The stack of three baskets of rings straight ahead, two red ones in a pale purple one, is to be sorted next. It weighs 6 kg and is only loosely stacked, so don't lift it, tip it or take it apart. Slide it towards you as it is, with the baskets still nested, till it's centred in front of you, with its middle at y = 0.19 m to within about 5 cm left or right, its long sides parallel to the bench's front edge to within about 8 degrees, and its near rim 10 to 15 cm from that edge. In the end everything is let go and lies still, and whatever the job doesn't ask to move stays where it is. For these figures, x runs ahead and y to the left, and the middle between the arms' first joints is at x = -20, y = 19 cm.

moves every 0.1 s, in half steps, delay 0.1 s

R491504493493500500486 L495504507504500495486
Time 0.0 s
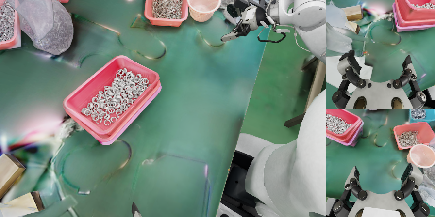C572 R549644375420556521525499597121e648635307 L467641224442559556571502571121e575629172

R482510490484500500486 L489510516508500490486
R466516481475498501476 L478518529513502483476
R454522476467498503484 L470524541519502477483
R443526471463498503476 L463526547522502473476
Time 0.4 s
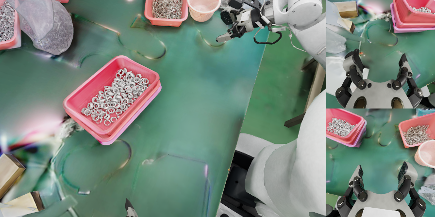C572 R543647371420558511525516595094e644636310 L463645229450560562570487570094e568630174

R440530468459498501484 L461530553522502471484
R436530466457496502476e469506546 L460530554523502472476
R436530466455496503484e474502547 L461532555523502472484
R440534468459498501476 L461534555522502471476e430498511
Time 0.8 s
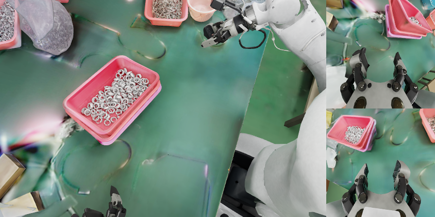C572 R531653364419557491523546585065e636639317 L456651240463558573565461565065e554633178

R440534468459498501484 L463534556522502471484e430494511
R438534465455498503476e459504529 L464536553522502471476
R438534465455498503484e463502531 L465534555522500471484
R441538467458496499476 L466534557522500471476
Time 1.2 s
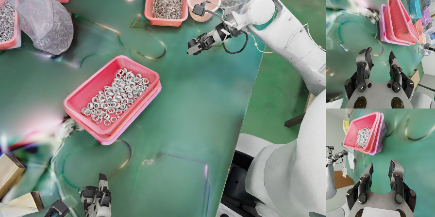C572 R519660357418550472521571567036e628640321 L448659250476552582555438556037e541632182

R440536468456498500484 L470536559524502470484e434488534
R441534467455498503491 L473536557524502470491e434482534
R444534468455498503500e451498519 L475536552522502471500
R453530472459498501500e460494523 L482532545522502473500
